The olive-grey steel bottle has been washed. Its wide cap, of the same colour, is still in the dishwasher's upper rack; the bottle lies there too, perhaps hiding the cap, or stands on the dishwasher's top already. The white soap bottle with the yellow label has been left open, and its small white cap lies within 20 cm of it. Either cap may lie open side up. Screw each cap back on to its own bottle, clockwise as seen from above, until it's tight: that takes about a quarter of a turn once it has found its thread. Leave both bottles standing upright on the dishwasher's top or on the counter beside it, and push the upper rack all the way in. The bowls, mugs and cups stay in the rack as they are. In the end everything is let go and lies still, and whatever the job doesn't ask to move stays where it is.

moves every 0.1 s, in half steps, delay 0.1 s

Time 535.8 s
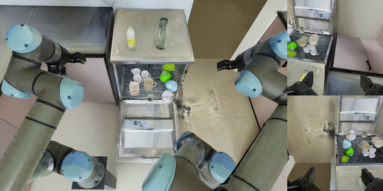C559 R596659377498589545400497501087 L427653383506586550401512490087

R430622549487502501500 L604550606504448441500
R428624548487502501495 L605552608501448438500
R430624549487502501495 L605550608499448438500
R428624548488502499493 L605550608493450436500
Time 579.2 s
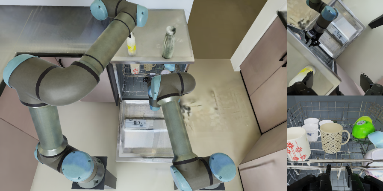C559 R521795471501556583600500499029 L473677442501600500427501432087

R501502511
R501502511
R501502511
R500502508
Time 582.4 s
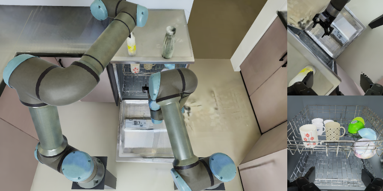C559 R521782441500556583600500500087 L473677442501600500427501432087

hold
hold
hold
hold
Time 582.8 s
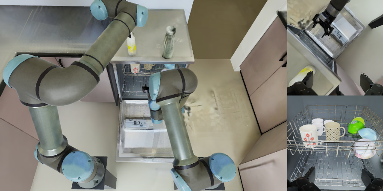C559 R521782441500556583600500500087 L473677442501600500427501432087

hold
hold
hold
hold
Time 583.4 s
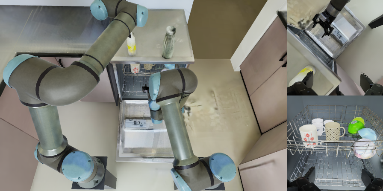C559 R521782441500556583600500500087 L473677442501600500427501432087

done
